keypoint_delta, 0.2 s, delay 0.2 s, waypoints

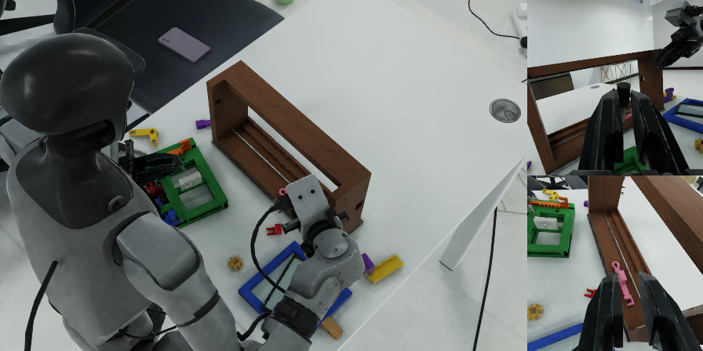R 60 904 546, -26 46 85, 90 -19 38, 16. L -152 908 620, 96 -29 7, 12 14 -98, 10. Camera 1054, 0 84 55, 100 0 0

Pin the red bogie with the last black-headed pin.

R501500501496502497504501501 L462513493497528576490535554
